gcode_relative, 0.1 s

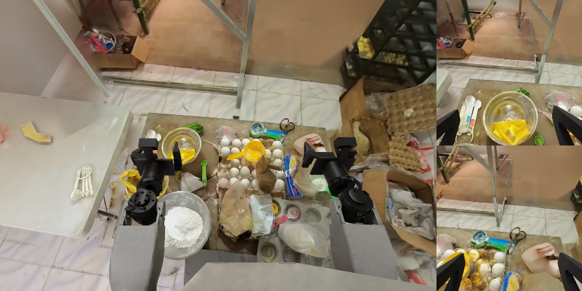R 448 -250 354, 93 0 -36, 0 -100 -1, 89. L 447 239 355, 94 0 -35, 0 -100 0, 89. Base. Head 0 64. Camera 161 62 952, 43 0 -90, 0 -100 0

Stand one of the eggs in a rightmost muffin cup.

T2 G91 G1 X0.0 Y0.0 Z0.0 A0.0 B0.0 C0.0 S89.2
M100 (base) 4.9 0.9 0.0
